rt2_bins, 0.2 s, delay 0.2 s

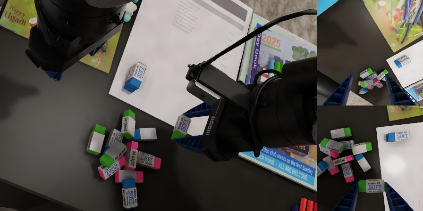R 352 -59 66, 3 25 -97, 99 -11 0, 43. L 342 148 117, 6 -26 -96, 86 -48 18, 53. Camera 34 275 708, 43 -36 -83, 25 -83 49

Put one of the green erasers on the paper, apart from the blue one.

0 137 122 128 128 127 132 165 113 97 117 136 139 135 120
